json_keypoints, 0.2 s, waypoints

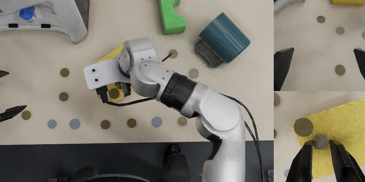R 290 34 63, -9 24 -97, 94 34 0, 22. L 255 267 78, 39 -66 -64, -82 -56 7, 85. Camera 138 -15 852, 16 1 -99, 5 -100 0
{"right": {"points": [300.8, 5.5, 178.7, 270.7, 27.3, 62.7, 310.1, 41.3, 62.7]}, "left": {"points": [207.6, 346.1, 154.5, 211.8, 237.7, 81.2, 298.0, 296.4, 73.9]}}

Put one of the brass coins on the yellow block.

{"right": {"points": [300.8, 5.2, 178.3, 273.4, 28.7, 62.6, 305.2, 40.0, 62.3]}}
